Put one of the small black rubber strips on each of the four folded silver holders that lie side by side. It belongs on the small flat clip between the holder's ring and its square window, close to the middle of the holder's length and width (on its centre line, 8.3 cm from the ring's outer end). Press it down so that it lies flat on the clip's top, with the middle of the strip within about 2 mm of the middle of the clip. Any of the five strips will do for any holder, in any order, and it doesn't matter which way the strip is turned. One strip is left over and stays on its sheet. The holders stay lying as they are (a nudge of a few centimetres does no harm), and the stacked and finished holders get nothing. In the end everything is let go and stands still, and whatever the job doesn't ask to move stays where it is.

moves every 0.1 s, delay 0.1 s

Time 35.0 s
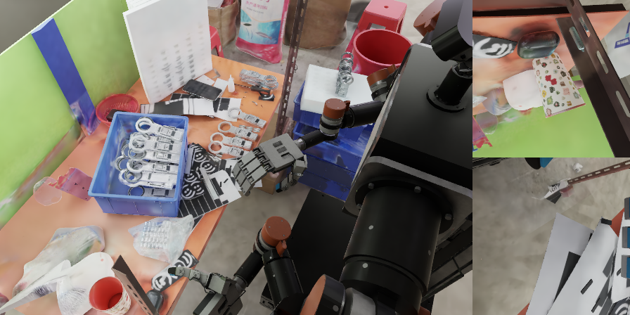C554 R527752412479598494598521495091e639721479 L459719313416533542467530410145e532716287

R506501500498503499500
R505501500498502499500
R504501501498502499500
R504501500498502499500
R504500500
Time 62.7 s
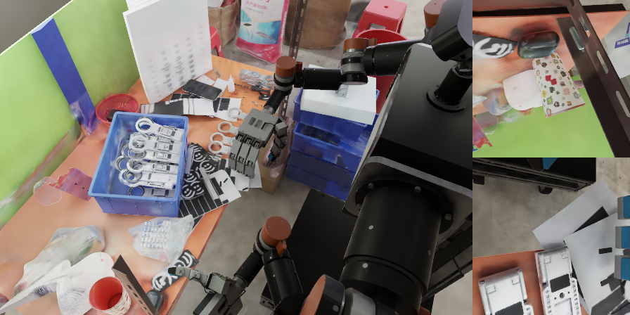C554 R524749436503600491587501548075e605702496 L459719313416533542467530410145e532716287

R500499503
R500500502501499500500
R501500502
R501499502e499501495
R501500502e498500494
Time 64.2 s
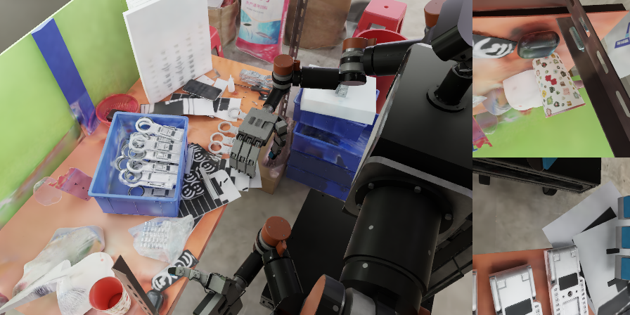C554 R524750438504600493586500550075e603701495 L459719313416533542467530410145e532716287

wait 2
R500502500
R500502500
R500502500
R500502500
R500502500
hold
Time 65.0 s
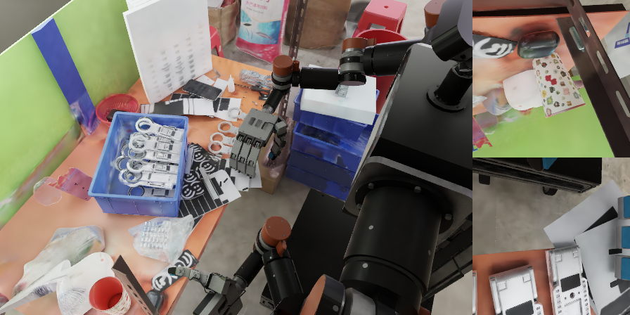C554 R524751438504600493586500550075e603701495 L459719313416533542467530410145e532716287

hold
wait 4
R500501500
R501501499
hold
R501500500
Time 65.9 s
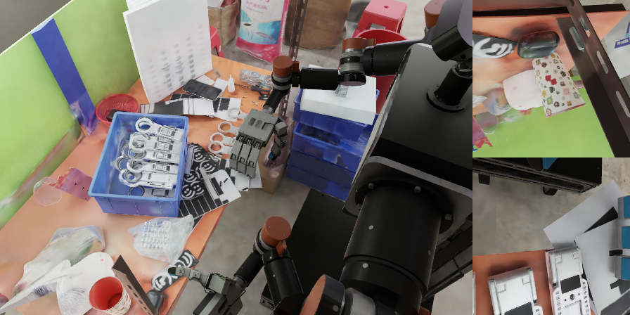C554 R524751438504600493586500550075e603701495 L459719313416533542467530410145e532716287

hold
hold
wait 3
R499500501
R498500501
hold
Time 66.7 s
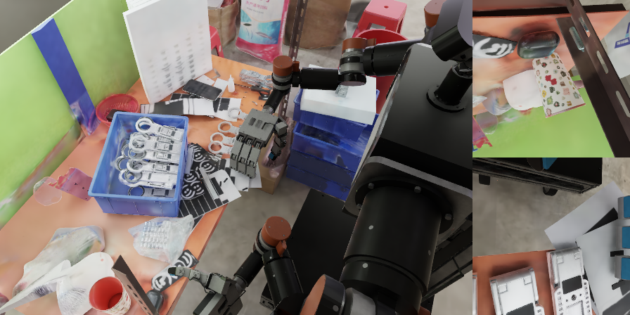C554 R524751438504600493586500550075e603701495 L459719313416533542467530410145e532716287

hold
R500501500
R500502500
hold
hold
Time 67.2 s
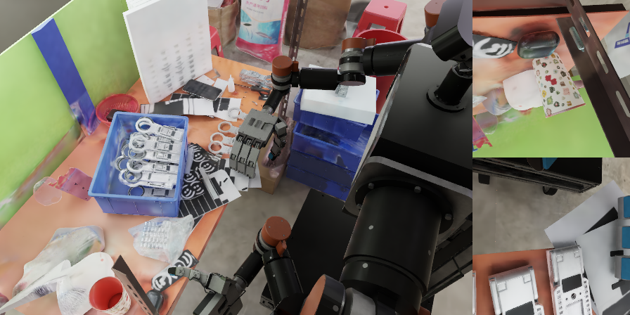C554 R524751438504600492586500550075e603700494 L459719313416533542467530410145e532716287

hold
hold
R500499500
R500497500
R500498500
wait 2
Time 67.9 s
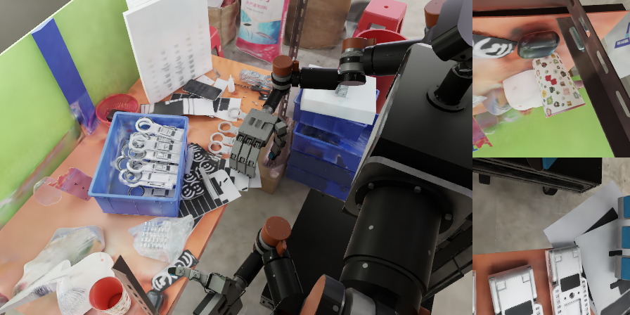C554 R524751438504600493586500550075e603700495 L459719313416533542467530410145e532716287

R499499501
hold
hold
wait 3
R499500500
hold
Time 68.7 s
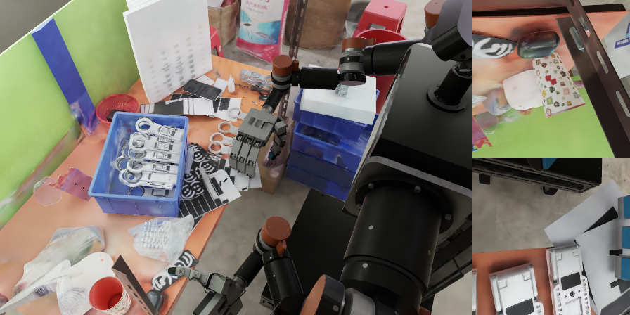C554 R524751438504600493586500550075e603700495 L459719313416533542467530410145e532716287

hold
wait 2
R500501500
R500502500
R500502500
R500502500
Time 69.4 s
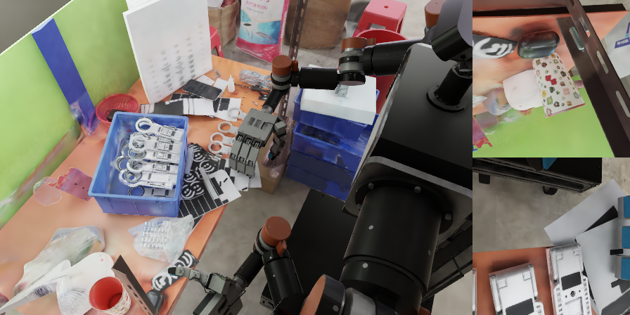C554 R524751438504600493586500550075e602700494 L459719313416533542467530410145e532716287

hold
hold
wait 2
R500502500
R500503500
hold
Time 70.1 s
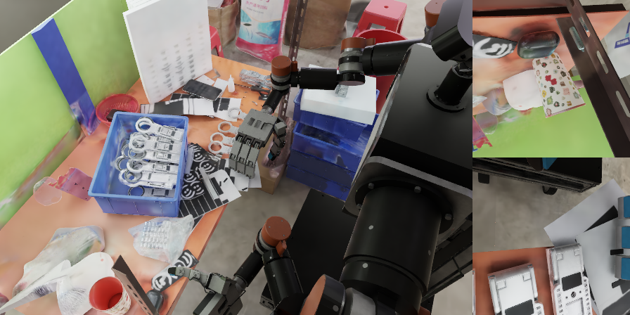C554 R524752438504600492586500550075e602700494 L459719313416533542467530410145e532716287

hold
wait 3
R500502501
R500503501
R500503500
R500503500
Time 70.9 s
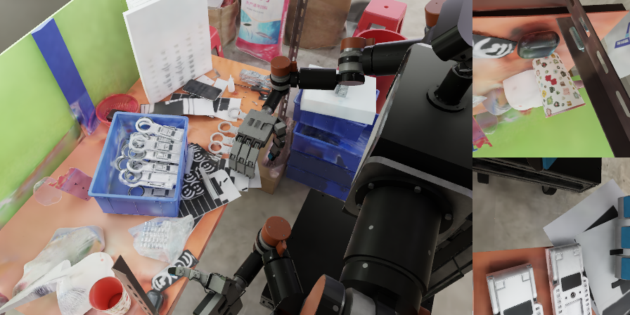C554 R523752438504600492586501550075e601699494 L459719313416533542467530410145e532716287

R501503501
R501503501
R500503501
R500503501
R500503501
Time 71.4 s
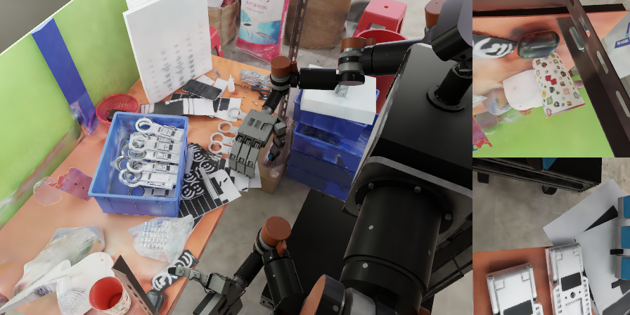C554 R524751438504600492586501551075e601700494 L459719313416533542467530410145e532716287

R500500500500500500500
R500500500
R500498501
R500496500
hold
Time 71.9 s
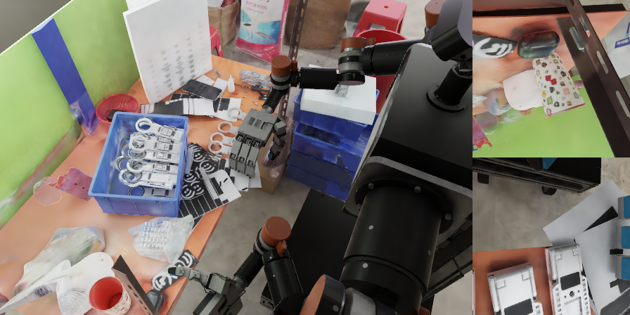C554 R524751438504600492586501551075e602700494 L459719313416533542467530410145e532716287

hold
hold
R500498500
R500496500
R500498500
hold
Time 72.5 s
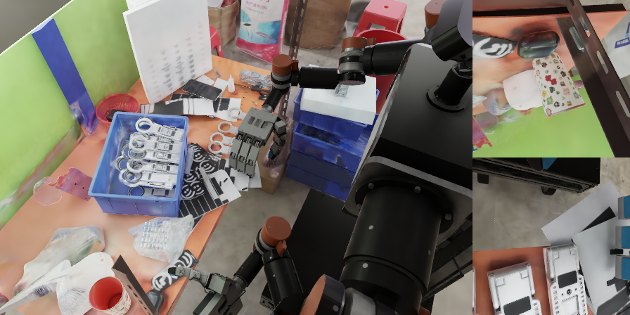C554 R524750438504600492586501551075e603700495 L459719313416533542467530410145e532716287

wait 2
R500494501500501500500
R501488502
R501491502500501500500
R501492504501503500500
R502490507501505501500
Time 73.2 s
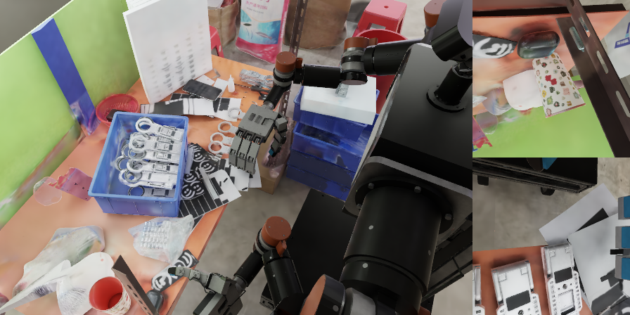C554 R524745439504600492588500548075e606702497 L459719313416533542467530410145e532716287

R502493506500504501500
R502495506500505500500e514510499
R503493509500507500500e520512500
R502494507499506500500
R503497509500507500500
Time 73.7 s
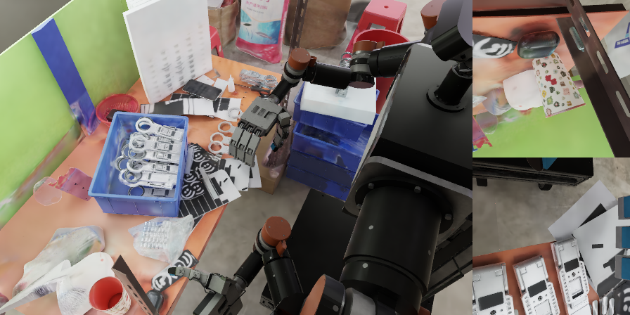C554 R525742443503600492592501539076e615707499 L459719313416533542467530410145e532716287

R503497511500509500500
R503499509500506500500
R503500509500507500500
R503500512500510500500
R503501511500508500500
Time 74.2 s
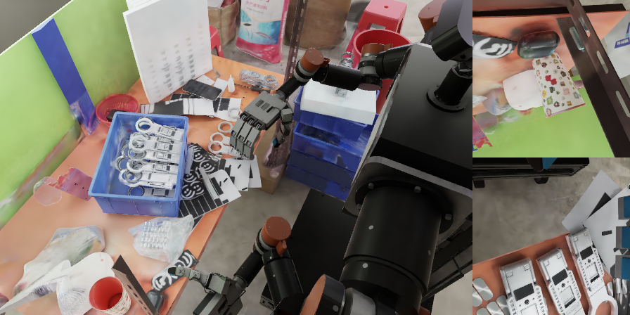C554 R526741449502600491597501523076e624711500 L459719313416533542467530410145e532716287

R503501511500509500500
R503500513500511500500
R503501512501509500500
R502501512501509500500e516507491
R501500513500510500500e517508488
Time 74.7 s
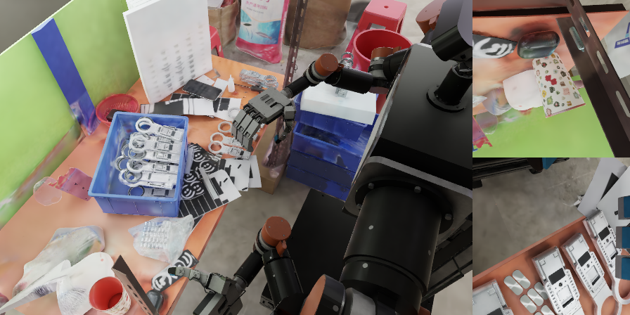C554 R527741455500600492600500506076e634715499 L459719313416533542467530410145e532716287

R501500511499510500500
R501501512500510501500
R501501513500511500500
R501500512500510500500
R500500512500510500500
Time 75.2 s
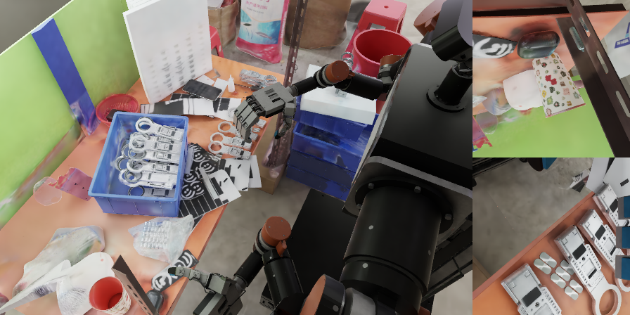C554 R528741462498600492599501486076e642718493 L459719313416533542467530410145e532716287

R500501513500510500500
R500500512500509500500
R499500511500509500500e505503478
R499500510500509500500e504503477
R499500509499508500500
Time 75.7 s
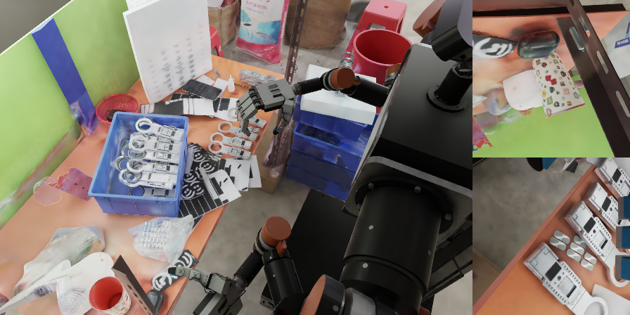C554 R527741469497600492595501469076e646720484 L459719313416533542467530410145e532716287

R499500507500505500500
R499501506500504500500
R499501507500505500500
R499501507500506500500
R499500506500505500500
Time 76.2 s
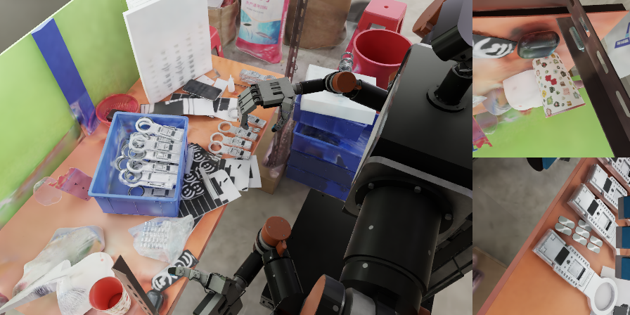C554 R527741473496600493591501459076e647721478 L459719313416533542467530410145e532716287

R500500504499503500500
R499500504500503500500
R499501504500504500500e499499487
R499500503499503500500
R499500503499503500500
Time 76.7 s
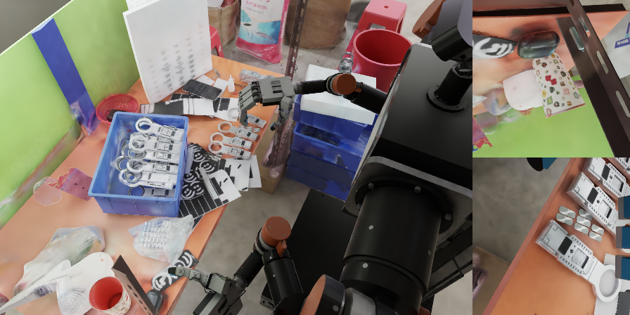C554 R526741475495600493588501453076e647721473 L459719313416533542467530410145e532716287

R499501504
R500501503500502500500
R500500503
R500500502500502500500
R499500502
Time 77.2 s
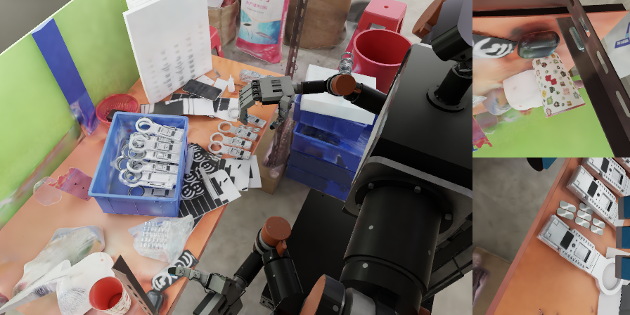C554 R526741477495600493586501450076e647720471 L459719313416533542467530410145e532716287

R499501501500502500500
R499501502
R500501502
R500500503500502500500
R499500502e499499492
